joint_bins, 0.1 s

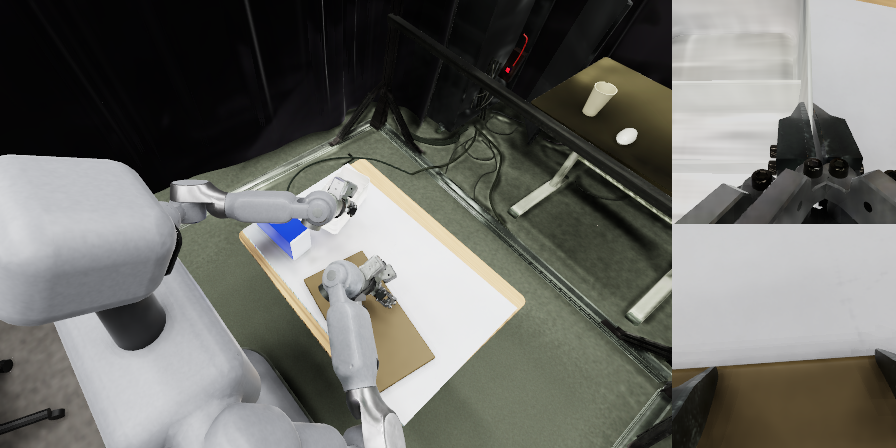R joints -28 69 -29 96 93 -22 81, 531 -50 22, 56 -8 -82, -15 -99 0, 88. L joints 19 -56 26 -91 -89 25 -70, 640 233 77, 66 23 -71, 28 -96 -5, 3. Camera 100 -319 1100, 36 43 -83, 77 -64 0

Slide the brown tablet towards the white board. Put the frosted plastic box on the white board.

125 125 125 135 126 127 128 255 124 130 132 127 124 125 127 0
